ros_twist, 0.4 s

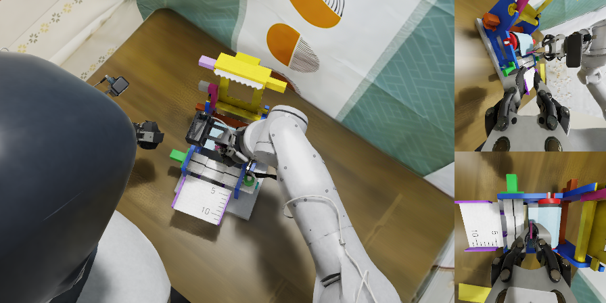R 399 0 135, -7 50 -86, 98 21 4, 3. L 327 125 190, 55 -74 -39, -9 -51 85, 13. Camera 113 -203 1105, 28 19 -94, 55 -83 0

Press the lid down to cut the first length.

right_twist: {linear: {x: -0.058, y: -0.012, z: -0.008}, angular: {x: 0.00, y: 0.03, z: 0.00}}
right_gripper: {position: 0.000}
left_twist: {linear: {x: 0.092, y: -0.008, z: 0.074}, angular: {x: 0.06, y: -0.51, z: -0.21}}
left_gripper: {position: 0.012}
